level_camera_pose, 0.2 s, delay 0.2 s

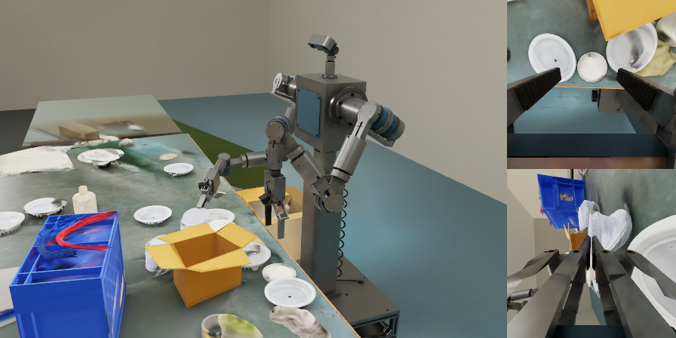R -223 797 1726, -23 29 -93, 7 96 28, 2. L 71 731 1373, 1 100 0, -37 0 93, 92. Camera 908, 0 34 94, 100 0 0
R444699681477529407507596528002 L518683593501600500463500593092

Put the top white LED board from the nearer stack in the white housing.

R445693683476521405505598521000
